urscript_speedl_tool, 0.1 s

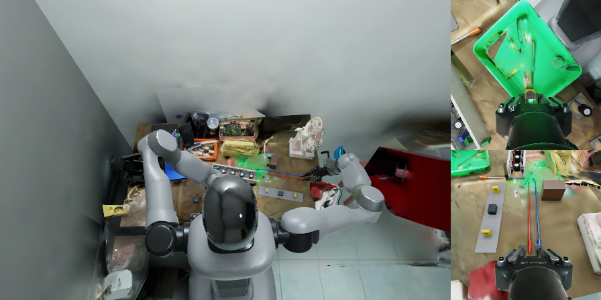R 428 1467 638, -56 82 10, 19 0 98, 20. L -85 1459 500, 0 100 -1, -59 0 -81, 24. Camera 1502, -2 87 49, 100 2 0

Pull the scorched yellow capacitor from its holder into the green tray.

speedl(in_tool([0.000, 0.000, 0.000, 0.00, 0.00, 0.00]), a=5) # right
rq_move(204) # right
speedl(in_tool([0.001, 0.001, 0.004, 0.01, 0.00, 0.05]), a=5) # left
rq_move(156) # left
